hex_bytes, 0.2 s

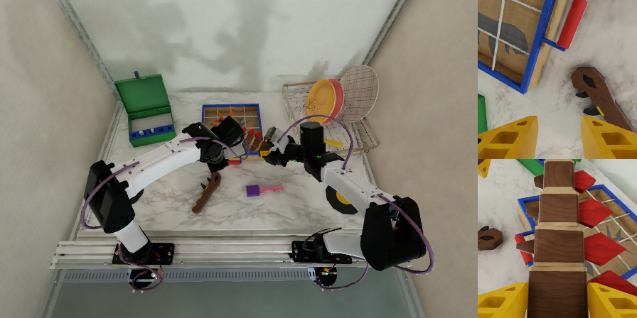R 109 673 443, -74 48 47, 43 -19 88, 41. L -61 689 404, 2 93 37, 39 33 -86, 30. Camera 854, 2 86 51, 100 -2 0

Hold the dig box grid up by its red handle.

7EF91D7246647119EBFFF87B7DB9717098F6992AA6
